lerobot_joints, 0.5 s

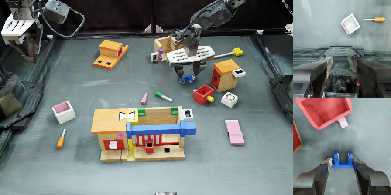R joints -17 14 26 -7 45 64, 123 -111 14, 12 4 -99, -26 97 1, 39. L joints -3 -38 37 0 90 -3, -5 318 210, 0 -1 -100, -100 0 0, 32. Camera -562 8 586, 72 3 -70, 1 -100 -3
{"right_j1.pos": -17.3, "right_j2.pos": 14.4, "right_j3.pos": 25.7, "right_j4.pos": -7.4, "right_j5.pos": 44.5, "right_j6.pos": 63.8, "right_grip.pos": 64, "left_j1.pos": -2.9, "left_j2.pos": -38.1, "left_j3.pos": 37.4, "left_j4.pos": 0.1, "left_j5.pos": 90.2, "left_j6.pos": -3.5, "left_grip.pos": 52}

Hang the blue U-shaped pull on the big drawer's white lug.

{"right_j1.pos": -16.7, "right_j2.pos": 11.7, "right_j3.pos": 22.6, "right_j4.pos": -7.5, "right_j5.pos": 50.6, "right_j6.pos": 73.2, "right_grip.pos": 0, "left_j1.pos": -2.9, "left_j2.pos": -38.1, "left_j3.pos": 37.4, "left_j4.pos": 0.1, "left_j5.pos": 90.2, "left_j6.pos": -3.5, "left_grip.pos": 53}
